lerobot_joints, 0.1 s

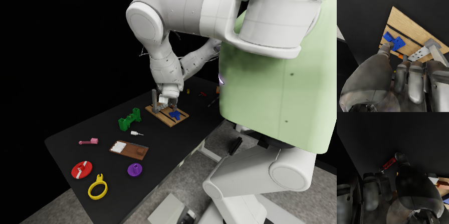R joints 82 -3 -45 33 -112 -2 -3, 593 -119 21, 30 -43 -85, -81 -58 1, 62, tips -54 -62 200, -52 -136 201, -24 -79 96, -4 -83 91, 16 -88 80. L joints 109 -12 -62 93 -74 -21 -23, 402 34 73, 0 1 -100, 90 -44 0, 48, tips -48 67 199, -47 124 199, -25 76 99, -5 79 94, 14 82 85. Camera -67 610 564, 53 -62 -57, -76 -65 0
{"right_j1.pos": 82.5, "right_j2.pos": -3.3, "right_j3.pos": -44.7, "right_j4.pos": 32.7, "right_j5.pos": -112.3, "right_j6.pos": -1.6, "right_j7.pos": -2.9, "right_grip.pos": 65, "right_thumb_x.pos": -54.3, "right_thumb_y.pos": -61.6, "right_thumb_z.pos": 200.1, "right_index_x.pos": -52.3, "right_index_y.pos": -135.9, "right_index_z.pos": 200.8, "right_middle_x.pos": -23.9, "right_middle_y.pos": -78.6, "right_middle_z.pos": 96.1, "right_ring_x.pos": -4.3, "right_ring_y.pos": -82.7, "right_ring_z.pos": 90.8, "right_little_x.pos": 16.3, "right_little_y.pos": -88.3, "right_little_z.pos": 79.6, "left_j1.pos": 108.6, "left_j2.pos": -11.9, "left_j3.pos": -61.6, "left_j4.pos": 92.9, "left_j5.pos": -74.5, "left_j6.pos": -21.1, "left_j7.pos": -22.7, "left_grip.pos": 50, "left_thumb_x.pos": -48.3, "left_thumb_y.pos": 66.6, "left_thumb_z.pos": 199.1, "left_index_x.pos": -47.4, "left_index_y.pos": 123.8, "left_index_z.pos": 199.3, "left_middle_x.pos": -24.8, "left_middle_y.pos": 76.3, "left_middle_z.pos": 99.4, "left_ring_x.pos": -4.7, "left_ring_y.pos": 78.7, "left_ring_z.pos": 94.2, "left_little_x.pos": 14.1, "left_little_y.pos": 82.2, "left_little_z.pos": 84.5}

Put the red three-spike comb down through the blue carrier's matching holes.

{"right_j1.pos": 82.5, "right_j2.pos": -3.3, "right_j3.pos": -44.7, "right_j4.pos": 32.7, "right_j5.pos": -112.4, "right_j6.pos": -1.6, "right_j7.pos": -2.8, "right_grip.pos": 67, "right_thumb_x.pos": -53.9, "right_thumb_y.pos": -62.4, "right_thumb_z.pos": 200.0, "right_index_x.pos": -52.3, "right_index_y.pos": -135.7, "right_index_z.pos": 200.8, "right_middle_x.pos": -23.9, "right_middle_y.pos": -78.6, "right_middle_z.pos": 96.1, "right_ring_x.pos": -4.3, "right_ring_y.pos": -82.7, "right_ring_z.pos": 90.7, "right_little_x.pos": 16.3, "right_little_y.pos": -88.3, "right_little_z.pos": 79.6, "left_j1.pos": 108.6, "left_j2.pos": -11.9, "left_j3.pos": -61.6, "left_j4.pos": 92.9, "left_j5.pos": -74.5, "left_j6.pos": -21.1, "left_j7.pos": -22.7, "left_grip.pos": 53, "left_thumb_x.pos": -48.2, "left_thumb_y.pos": 66.7, "left_thumb_z.pos": 199.1, "left_index_x.pos": -47.3, "left_index_y.pos": 123.6, "left_index_z.pos": 199.2, "left_middle_x.pos": -24.8, "left_middle_y.pos": 76.3, "left_middle_z.pos": 99.4, "left_ring_x.pos": -4.8, "left_ring_y.pos": 78.8, "left_ring_z.pos": 94.1, "left_little_x.pos": 14.1, "left_little_y.pos": 82.2, "left_little_z.pos": 84.5}
